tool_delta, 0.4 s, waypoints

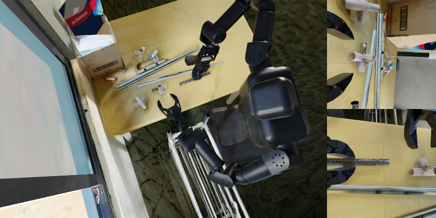R 191 1337 555, -22 93 -30, -36 21 91, 21. L 1 1347 427, -45 30 84, 88 -2 48, 75. Camera 1382, 0 97 25, 100 0 0

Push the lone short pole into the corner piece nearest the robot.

R500500500500500500479 L496501533500500500472
